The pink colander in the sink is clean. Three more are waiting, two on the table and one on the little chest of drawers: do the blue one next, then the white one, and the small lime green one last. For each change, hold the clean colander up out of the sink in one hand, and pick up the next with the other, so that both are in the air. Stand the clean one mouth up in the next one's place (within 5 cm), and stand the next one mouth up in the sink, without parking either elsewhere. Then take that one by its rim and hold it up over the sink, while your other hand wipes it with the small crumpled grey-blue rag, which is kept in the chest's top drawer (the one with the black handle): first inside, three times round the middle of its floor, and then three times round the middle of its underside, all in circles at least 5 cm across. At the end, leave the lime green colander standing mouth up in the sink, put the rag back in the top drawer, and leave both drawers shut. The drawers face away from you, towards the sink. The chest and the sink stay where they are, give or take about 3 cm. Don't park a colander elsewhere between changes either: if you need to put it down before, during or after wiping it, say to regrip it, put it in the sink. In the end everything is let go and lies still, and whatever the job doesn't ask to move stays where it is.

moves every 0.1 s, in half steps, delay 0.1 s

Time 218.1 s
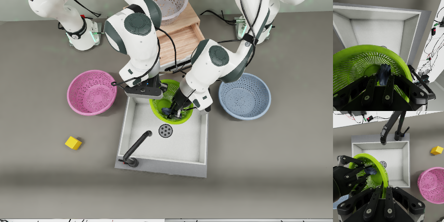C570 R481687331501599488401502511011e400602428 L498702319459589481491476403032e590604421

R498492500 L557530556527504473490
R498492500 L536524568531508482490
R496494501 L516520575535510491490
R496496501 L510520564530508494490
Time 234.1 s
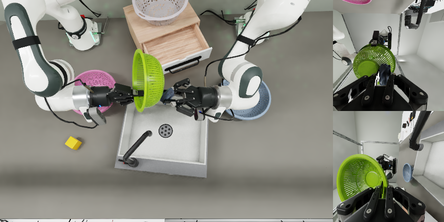C570 R475663325600505508495600495012e378598419 L494646316407466489512500401031e605604412

R500510502 L507458588497506493490
R500514500 L495484605499506496490
R500514498 L484504617498506498490
R500512498 L481514600
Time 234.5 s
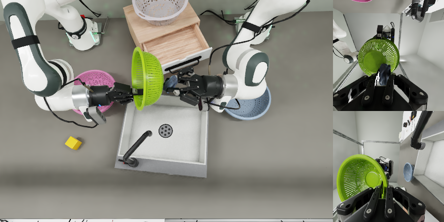C570 R475662326600504509496600495013e377598419 L496640323406468489512500401031e608598420

R503508497 L470536596496504499490
R504504499 L468552579494502499490
R506502501 L475548558494500501490
R505500503 L474560531494498501490
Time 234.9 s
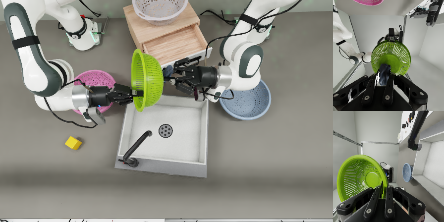C570 R474664325600506507495600496012e377598419 L493645335405469491509501400031e608595424

R503500503 L474572506493498503490
L477564495493498503490
L476566468493498503490
L476562441493498505490
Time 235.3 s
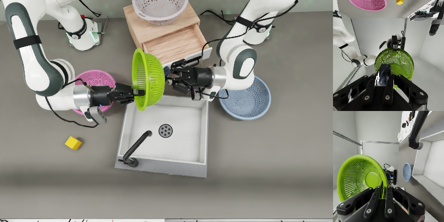C570 R475664326600506508495600496012e378598419 L490654338405470491509501400031e606597421

R497500497 L478544442493498505490
R497500497 L487528423493500505490
R497500497 L495514413493500503490
R497500497 L501506424491502502490
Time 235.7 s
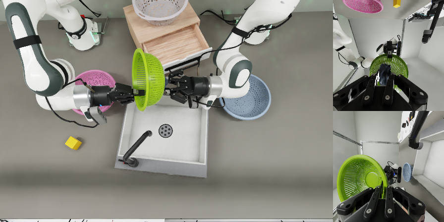C570 R475664326600506508495600496012e378598419 L488660330405469489511502401031e604603415

L509480426494504501490
L516460430496506501490
L524436450496506499490
L527418469497506497490
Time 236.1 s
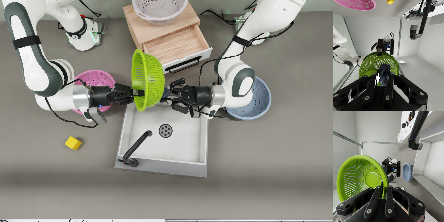C570 R475664325600506508495600496012e377598419 L491655319406467489512501401031e604606411

L524418512495504495490
L522418546495504495490
L512440583497504493490
R502506500 L504460610497506493490
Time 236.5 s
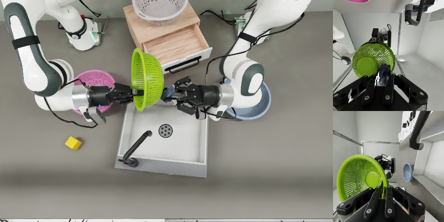C570 R475663326600505508496600495012e377598419 L495643317407466489512500401031e606602414

R503508497 L497478604499506496490
R503510495 L483504609498506498490
R503508495 L471526610
R504508493 L468532597496504499490
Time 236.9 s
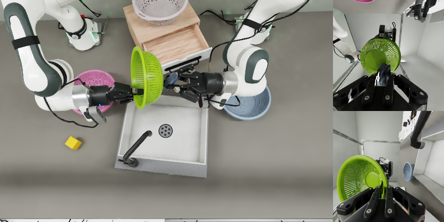C570 R475663326599505509496600495013e377598419 L496640327406468489511501401030e609596422

R503504497 L464550576
R504500499 L467562554494500501490
R506496501 L473554537494500501490
R506494501 L474564506493500503490
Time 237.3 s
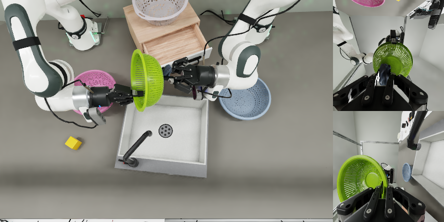C570 R474665325600506508494600496012e378598419 L492648337405469491509501400030e608596424

R504494501 L474572478493498503490
R500494500 L476562470493498503490
R496496499 L478552444493498505490
R495496497 L480542424493500505490
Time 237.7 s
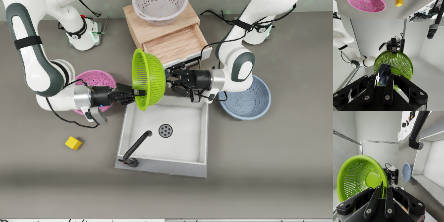C570 R476664326599506508494600495012e378598419 L490656337405470490510502400030e606599419

R495496497 L485528431493500505490
R496498499 L495508421491502502490
L502490418493502503490
L505484433494504501490
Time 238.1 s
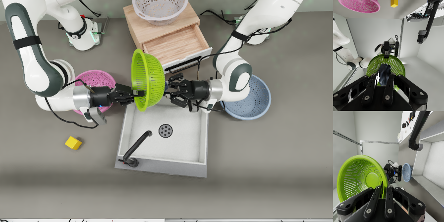C570 R475664325600506508494600495012e378598419 L489660327406469488512501401030e604604412

R499500504 L513460441494506499490
R499500504 L517442451494506499490
R499500504 L522422476497506497490
R499500504 L524410501497506497490
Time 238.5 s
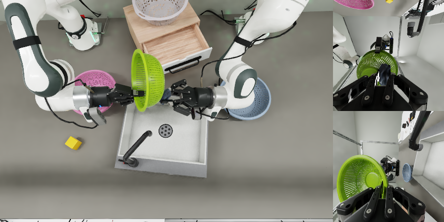C570 R475664325600506508494600495012e378598419 L492653318406467489512500401030e605606410

R501500504 L518416545497504495490
R501502504 L513424579497504495490
R500506502 L515476596496504501490
R498508498 L518518601496506509490
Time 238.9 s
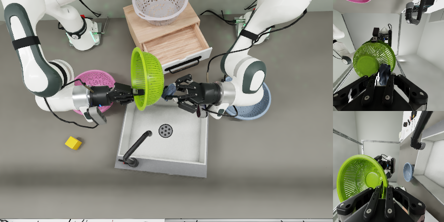C570 R475663326599504509496600495012e378598419 L495643318406467489512500401030e607601415

R499508496 L518548594496506518490
R501504494 L514556573494502517490
R500496498 L520558546494498517490
R500492500 L525552524495496515490
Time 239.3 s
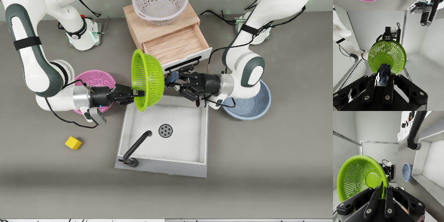C570 R475665325600506508494600496012e378598419 L497647331408462492508500400030e608599418

R500492500 L528544512495496515490
R500492500 L525538508495496513490
R500492500 L521532507495496513490
R500492500 L517526508495496511490
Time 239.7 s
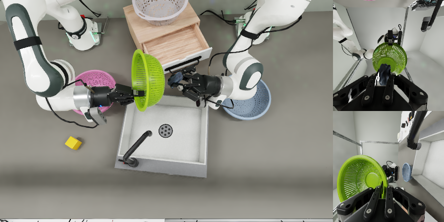C570 R475665326600506508494600496012e378598419 L500653334410457493508501400030e608601414

R500492500 L515522507494496509490
R500492500 L513520507494496509490
R498494500 L512520509494496509490
R498496502 L514520509494496509490
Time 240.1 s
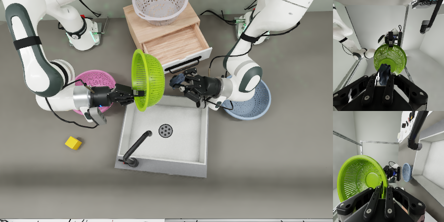C570 R475664325600506508494600495012e378598419 L502656334412454493508500400030e608603412

R498496502 L512518509496496507490
R498498502 L509514506497496505490
L507508506495496505490
L505504505495496505490
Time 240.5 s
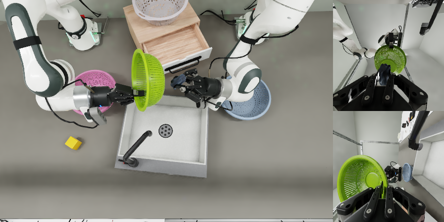C570 R475664325600506508495600495012e378598419 L503659335412452492508501400030e608605410

L505504503495496505490
L505504503495496505490
L505506503
L504506501
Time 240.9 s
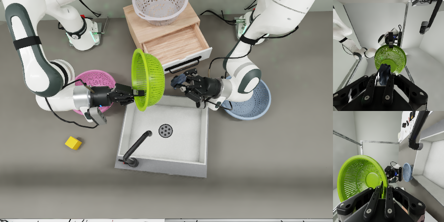C570 R475664325600506508495600495012e378598419 L503658335413451492509499400030e608605410

L502504500
hold
hold
L498496502
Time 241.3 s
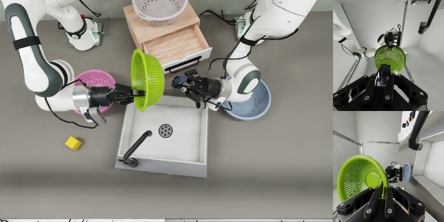C570 R475664325600506508495600495012e378598419 L504659335414450491511499401030e609606408

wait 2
L521512505498502498490
L541526507
L531546527492508482490
L510562545485512468490
L485568558479516456490
L467564562476516452490
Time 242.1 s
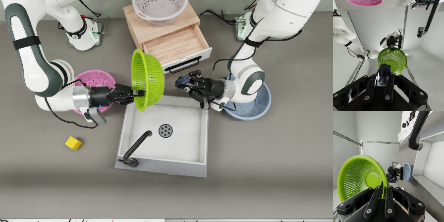C570 R475664325600506508495600495012e378598419 L507666338410456496507494400030e610606409

L458556566475518447490
L454552567473518447490
R515490495501504506490 L456550566471518446490
R529480488503508515490 L459552564471518446490
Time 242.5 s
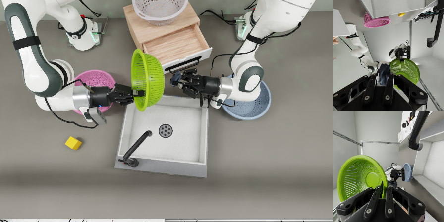C570 R475664325600506508495600495012e378598419 L500675347403478508495482402030e609603413

R550466477504514526490 L464552558473516449490
R569452468504518536490 L468550552474514451490
R565456474500514535490 L479538540480512461490
R565460474501516539490 L481538541480512461490
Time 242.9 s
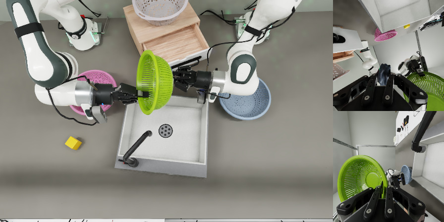C570 R481659322599515501485599500012e379596423 L494683357402503518482472406030e606599419

R562472469502518544490 L480542545479514456490
R552496469503522550490 L481544549479514450490
R547510472503522550490 L477540554477514448490
R534532479501524549490 L481530555477514448490
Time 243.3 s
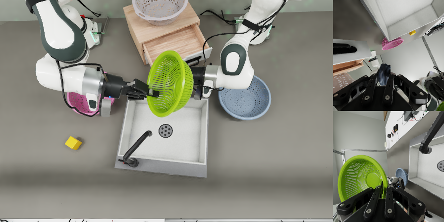C570 R490655319593537492464593507012e381595428 L490692364406526524468466411030e604597424

R522548484501524549490 L483526556477514450490
R508566492501524549490 L492522554477512450490
R501576496501524549489 L498522553477512450490
R492590500501524549489 L506518555476510452490
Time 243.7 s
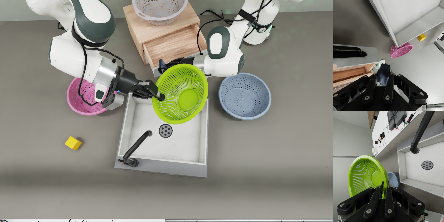C570 R493660319581556484445583515011e384595430 L487697373417548527453465419030e602594430

R485600503501522549489 L514512555476510452490
R488580497500516537490 L517506541481506465490
R486580497498516534490 L524500540481504467490
R482584496498516536490 L531500542479506465490
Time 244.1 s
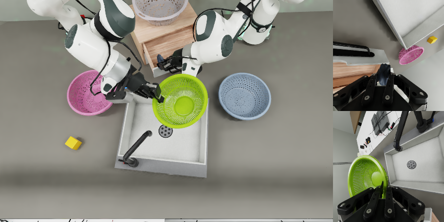C570 R491672322564574479430567525011e387595432 L486701382432569527439469427030e601592436

R485576495496514534490 L530500538483504467490
R488580499496514534490 L531492542481504467490
R487584501498516536490 L537490545479504465490
R490574498496514534490 L536488541480502469490
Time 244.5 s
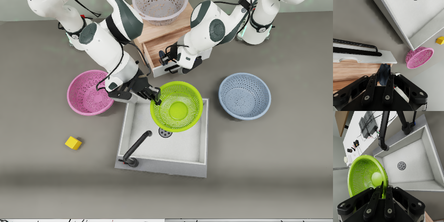C570 R487685324547585476422552535011e390596432 L490703389448582524429475435030e602590441

R490580500496512534490 L537484543480502469490
R487584501498512536490 L543482547478504468490
R488578499498512534490 L542482542480502471490
R487582493497508530490 L545480547480504471490
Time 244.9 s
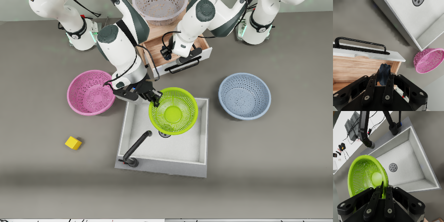C570 R484697327530592475418539543011e395598432 L494703396464591519422481441030e604589446

R489586485496506526490 L548480550478506468490
R490576479495502521490 L545480545480504471490
R488582473494500517490 L544484549478504468490
R489584467491498512490 L548490552477506466490
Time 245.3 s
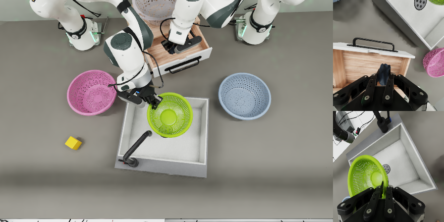C570 R480710329520595476417529548011e400601431 L500702404480597512416490447030e607587451

R495566466490496508490 L540492542480504471490
R495568466490496506490 L532518532483502478490
R494570470493496505490 L526544520485500484490
R498562475493494503490 L522550511487498487490
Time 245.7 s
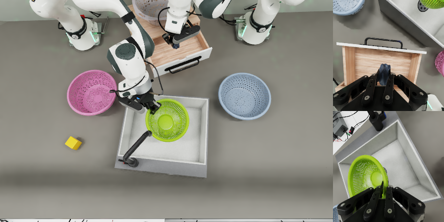C570 R478719326516596475417527549011e404605428 L505703411494600506412498452030e607587453

R502564480494494501490 L509568504489498493490
R508564483494492499490 L497580497492496498490
R511552486496492499490 L489570495494496501490
R515556487496492499490 L487572493496496501490
